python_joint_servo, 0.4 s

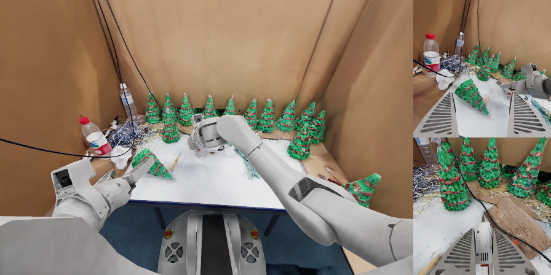R joints -57 -3 -38 -92 51 -61 -43, 387 88 55, 66 23 -71, 34 -94 1, 37. L joints 164 31 -16 -163 -49 5 28, 105 253 208, 92 -2 -39, 12 -94 31, 119. Base. Camera -229 28 595, 77 0 -63, 0 -100 0
right.servo_j([-0.998, -0.052, -0.662, -1.600, 0.884, -1.060, -0.756])
right.gripper.move(0.037)
left.servo_j([2.859, 0.545, -0.287, -2.849, -0.864, 0.093, 0.491])
left.gripper.move(0.119)
base.move(0.000, 0.000, 0.000)

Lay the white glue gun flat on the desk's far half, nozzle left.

right.servo_j([-0.998, -0.052, -0.657, -1.603, 0.889, -1.060, -0.759])
right.gripper.move(0.000)
base.move(0.000, 0.000, -0.001)
